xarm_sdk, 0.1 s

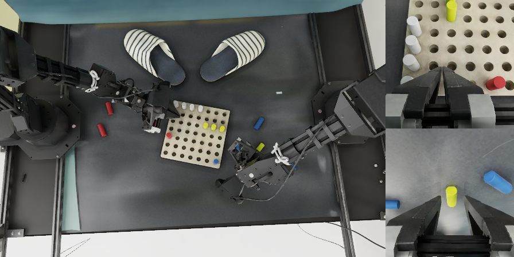R -117 -175 25, 35 -32 -88, 68 73 1, 28. L 13 66 35, -18 -72 -67, -97 24 0, 0. Camera -219 23 875, 22 -1 -98, -5 -100 0
right.set_servo_cartesian([-116.9, -174.9, 25.2, 179.4, 28.4, 137.0])
right.set_gripper_position(372)
left.set_servo_cartesian([13.2, 65.6, 35.0, 179.6, -47.7, -103.7])
left.set_gripper_position(0)

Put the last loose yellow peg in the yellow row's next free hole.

right.set_servo_cartesian([-113.2, -179.8, 12.0, 179.5, 29.8, 137.4])
right.set_gripper_position(390)
left.set_servo_cartesian([13.1, 65.7, 35.3, 179.5, -47.7, -103.6])
